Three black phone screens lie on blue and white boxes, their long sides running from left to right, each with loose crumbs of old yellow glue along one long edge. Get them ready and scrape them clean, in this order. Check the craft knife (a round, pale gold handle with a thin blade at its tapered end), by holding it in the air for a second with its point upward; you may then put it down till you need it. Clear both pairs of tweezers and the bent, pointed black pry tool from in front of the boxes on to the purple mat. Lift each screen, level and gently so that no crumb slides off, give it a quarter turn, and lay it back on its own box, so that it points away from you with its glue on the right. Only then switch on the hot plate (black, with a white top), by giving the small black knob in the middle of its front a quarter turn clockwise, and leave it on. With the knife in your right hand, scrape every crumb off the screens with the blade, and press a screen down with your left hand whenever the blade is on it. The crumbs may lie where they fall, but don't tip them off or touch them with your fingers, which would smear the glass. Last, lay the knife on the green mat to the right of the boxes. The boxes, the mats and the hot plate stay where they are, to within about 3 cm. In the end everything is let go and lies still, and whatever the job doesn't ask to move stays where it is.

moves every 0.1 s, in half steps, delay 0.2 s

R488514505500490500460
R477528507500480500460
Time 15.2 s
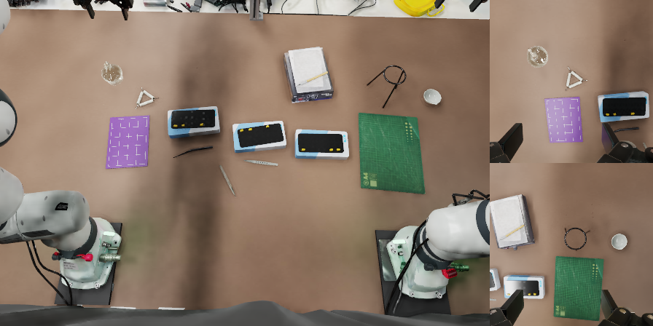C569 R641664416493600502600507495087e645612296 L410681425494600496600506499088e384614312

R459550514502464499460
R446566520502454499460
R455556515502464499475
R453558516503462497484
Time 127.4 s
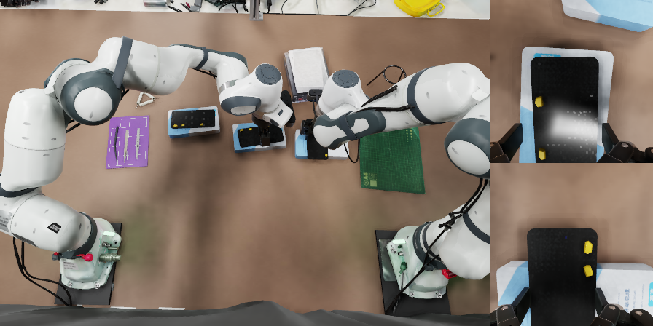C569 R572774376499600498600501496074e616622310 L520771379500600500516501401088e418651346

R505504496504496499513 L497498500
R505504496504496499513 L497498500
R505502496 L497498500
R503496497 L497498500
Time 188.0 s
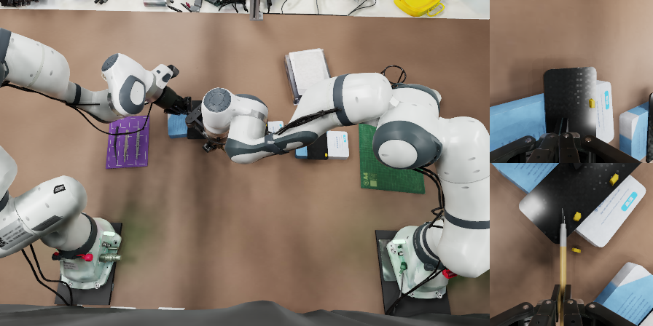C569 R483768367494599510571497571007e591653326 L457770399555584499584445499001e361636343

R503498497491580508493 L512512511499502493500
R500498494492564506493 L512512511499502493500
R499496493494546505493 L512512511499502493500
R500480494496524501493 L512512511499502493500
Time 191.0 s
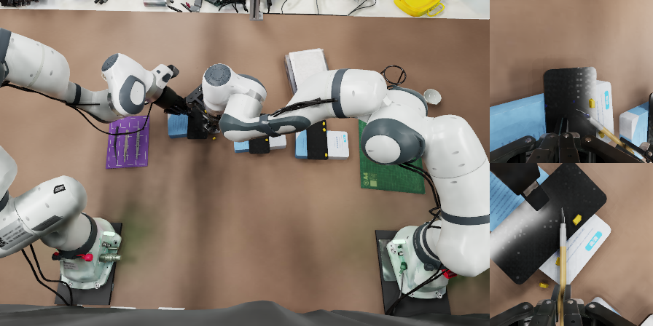C569 R482768385494599509570498571007e590663331 L457770399555584499584445499001e361636343

R500498497494584508493 L512512511499502493500
R500498497495566507493 L512512511499502493500
R503496497497546505493 L512512511499502493500
R504478499498526504493 L512512511499502493500
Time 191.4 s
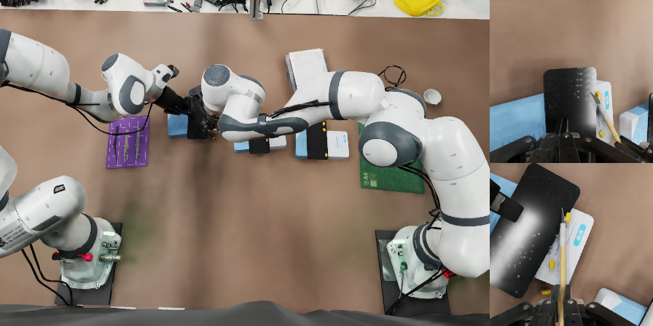C569 R482769385494599509589501546007e588663330 L457770399555584499584445499001e361636343

R504462499498516504493 L512512511499502493500
R507462499500512503493 L512512511499502493500
R509468498498510501493 L512512511499502493500
R512476495500508500493 L512512511499502493500
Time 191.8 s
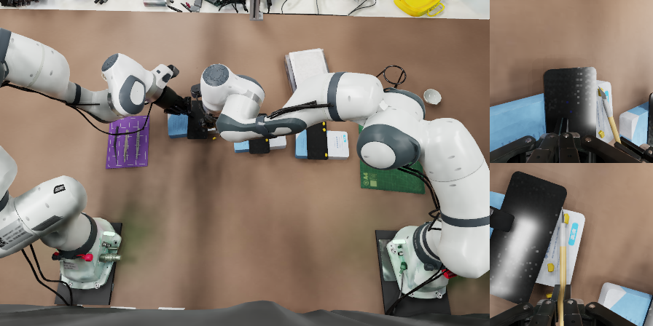C569 R481768385494599509594503534007e588663329 L457770399555584499584445499001e361636343

R513484494499508498493 L512512511499502493500
R515488493499508498493 L512512511499502493500
R515488493499508498493 L512512511499502493500
R513488494 L512512511499502493500
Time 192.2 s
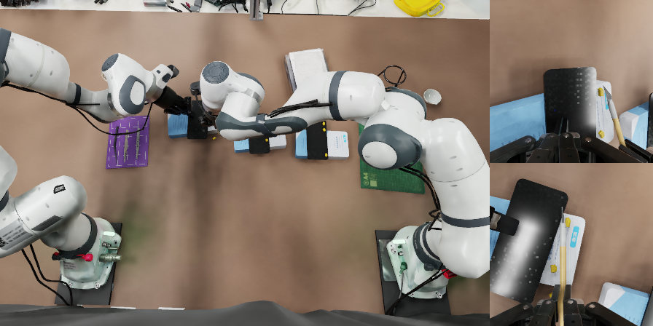C569 R481766385493599509594503533007e588662329 L457770399555584499584445499001e361636343

R513490494 L512512511499502493500
R512494492 L512512511499502493500
R510500494 L512512511499502493500
R506502495 L512512511499502493500
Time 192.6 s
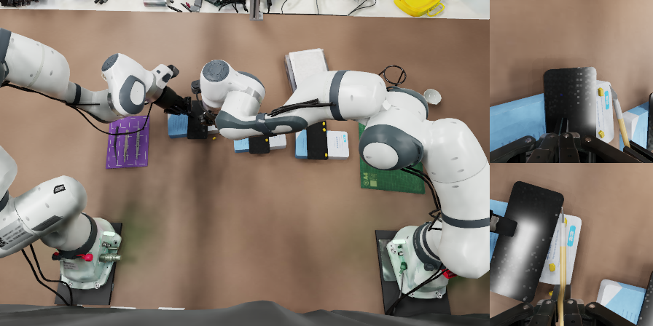C569 R481764385494599509595503530007e588661328 L457770399555584499584445499001e361636343

L512512511499502493500
R498502501 L512512511499502493500
R495502504 L512512511499502493500
R494500505 L512512511499502493500
